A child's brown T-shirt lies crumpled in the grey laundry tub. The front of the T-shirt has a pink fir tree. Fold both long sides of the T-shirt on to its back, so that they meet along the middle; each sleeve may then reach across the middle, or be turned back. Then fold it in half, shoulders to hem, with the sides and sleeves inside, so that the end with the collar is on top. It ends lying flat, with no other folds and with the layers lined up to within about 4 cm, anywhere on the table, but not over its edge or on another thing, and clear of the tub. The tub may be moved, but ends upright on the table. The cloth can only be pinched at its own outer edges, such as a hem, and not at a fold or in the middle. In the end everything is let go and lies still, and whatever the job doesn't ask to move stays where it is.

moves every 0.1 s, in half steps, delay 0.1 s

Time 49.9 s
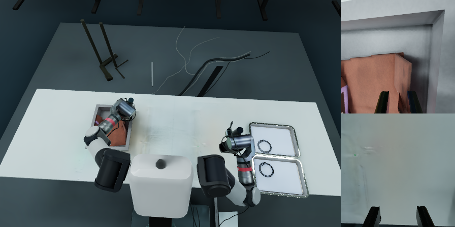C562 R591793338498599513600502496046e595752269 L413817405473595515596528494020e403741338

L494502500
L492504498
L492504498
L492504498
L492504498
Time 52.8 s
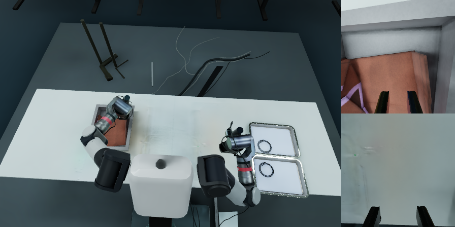C562 R591793338498599513600502496046e595752269 L408812406473595515596528495020e400739338

hold
hold
hold
hold
hold
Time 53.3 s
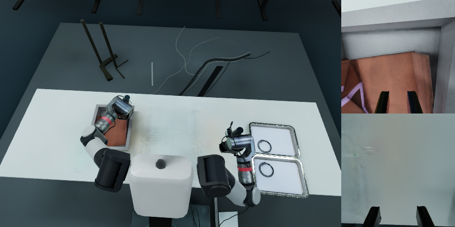C562 R591793338498599513600502496046e595752269 L408812406473595515596528495020e400739338

hold
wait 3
L508502510502494490505
L517504519503488482505
L519504521505488482500
L523504521505490482500
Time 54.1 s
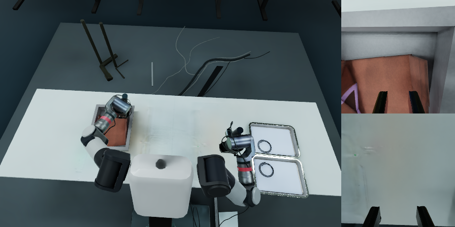C562 R591793338498599513600502496046e595752269 L410812409481597516598519501025e401739339

L523504521503488480500
L521504521503490480500
L521504523504494490500
L519508523
L523508527
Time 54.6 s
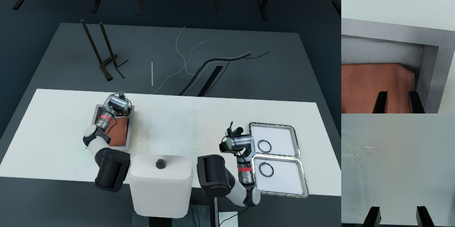C562 R591793338498599513600502496046e595752269 L415814414492598517599507509025e404739341

L513504517
L508512508
L502524504
L504522502
L502520502
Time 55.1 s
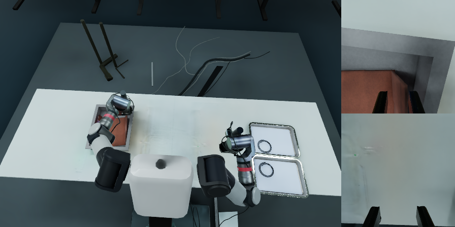C562 R591793338498599513600502496046e595752269 L416818416492598517599507509025e408740343

L502526502
L502526500
L492514498
L478502499
L470498497
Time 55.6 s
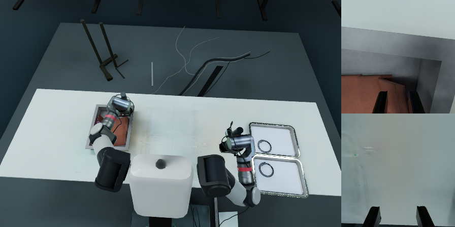C562 R591793338498599513600502496046e595752269 L415821416492598517599507508025e409741343

L468498495
L470502493
L472504493
L471506489
L473508489
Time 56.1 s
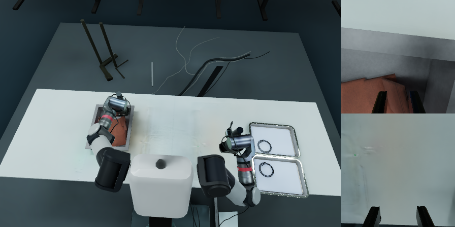C562 R591793338498599513600502496046e595752269 L409820415492598518599506508026e407740342

L480506493
L480508491
L478508491
L477510489
L484506493
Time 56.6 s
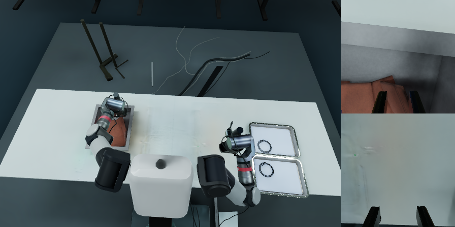C562 R591793338498599513600502496046e595752269 L406821415492598518599506508026e405740341

L486506493
L484506493
L484508493
L486508491
L486506491
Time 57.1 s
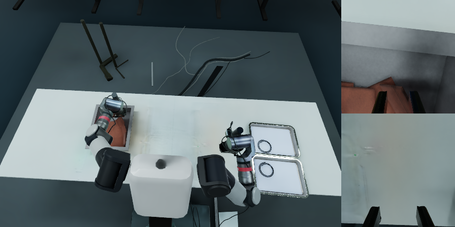C562 R591793338498599513600502496046e595752269 L404821415493598518599506508026e405740341

L486506491
L486508491
L486508491
L485508489
L485508489
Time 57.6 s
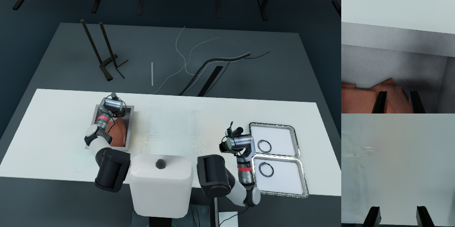C562 R591793338498599513600502496046e595752269 L403821415493598518599506508026e404740341

L485510489
L486508491
L485508489
L485508489
L485508489
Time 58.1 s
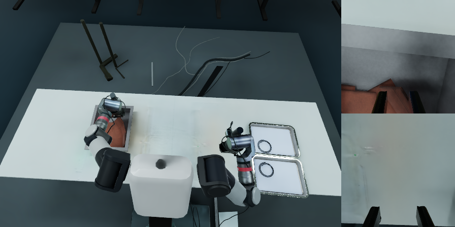C562 R591793338498599513600502496046e595752269 L401822414493598518599506508026e404740340

L488508491
L488508491
L490506490
L492506492
L492506492
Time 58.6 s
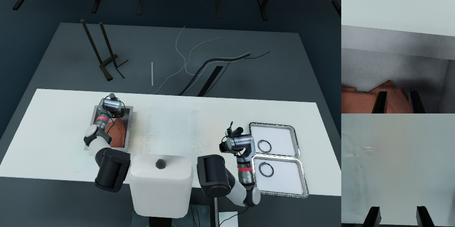C562 R591793338498599513600502496046e595752269 L401822414493598518599506508026e404740340

L492506492
L494506492
L494506492
L494506492
L494506492
L494506492
L494506492
L494506492
L494506492
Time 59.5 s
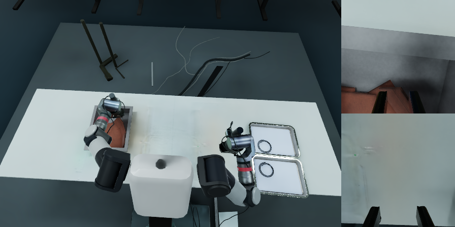C562 R591793338498599513600502496046e595752269 L400822414492598518599506508026e403740340

L494506492
L494506492
L494506492
L494506492
L494506492
L499496484497502514500
L505488478495502528500
L505492478495504526500
L503498482497504516500
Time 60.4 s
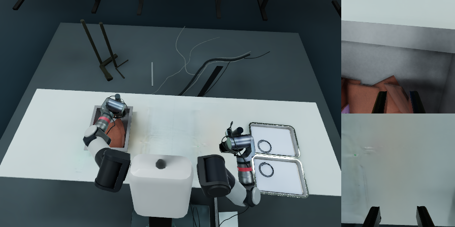C562 R591793338498599513600502496046e595752269 L402820411480596517598519508026e403740339

L499500484497502512500
L499500484497502512500
L501500484498502510500
L501502486498502508500
L497502488498500508500
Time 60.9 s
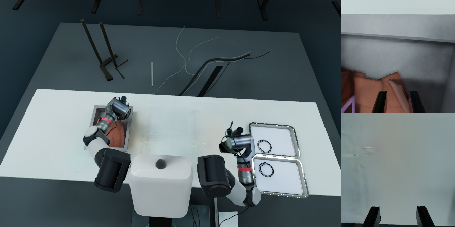C562 R591793338498599513600502496046e595752269 L403819409472595517596527506026e402741338

L497500488498500508500
L500502490
L500504492498502504500
L498502492498500506500
L498502490498500506500
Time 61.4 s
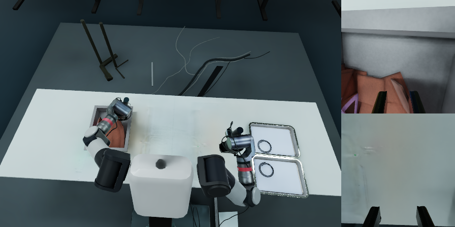C562 R591793338498599513600502496046e595752269 L403818407468593516595532506026e402741338

L502502492498502506500
L502504492498502506500
L502504492498502506500
L502502492
L504502492498500504500
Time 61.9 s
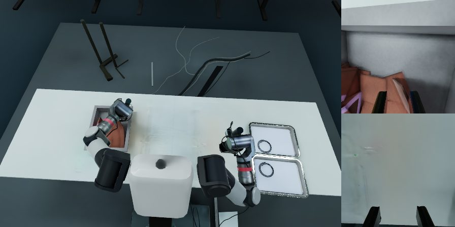C562 R591793338498599513600502496046e595752269 L403818406464592516593535505026e402742338

L502502492498500506500
L504502492498502506500
L504502494498502506500
L502504494
L504502494498500504500
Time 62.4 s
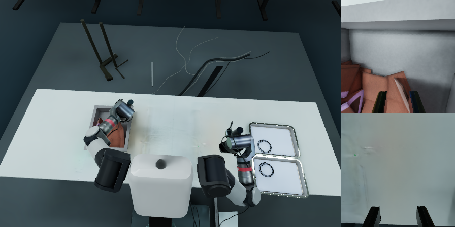C562 R591793338498599513600502496046e595752269 L403818405460590516592539505026e403742338

L502502494
L502504498
L502502498
hold
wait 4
L506508504501496486494
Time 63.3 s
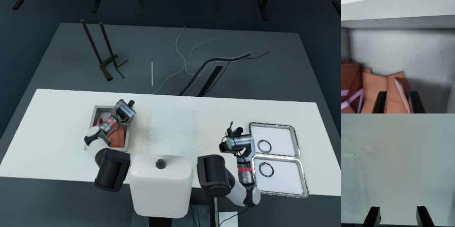C562 R591793338498599513600502496046e595752269 L403818404459590515591540504026e403742338

L514514507503492474494
L506510506501494480500
L504506506501494484500
L508510508503494482500
L508510508503494480500
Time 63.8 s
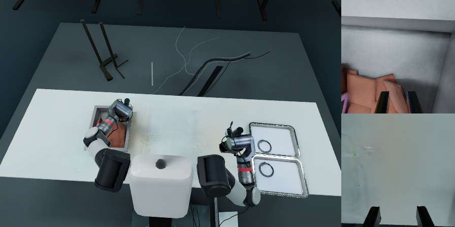C562 R591793338498599513600502496046e595752269 L407821406476596515597523510020e402743337

L506506504501496486500
L504506504503496488500
L504508506503494484500
L502510506503494484500
L504508506503494484500
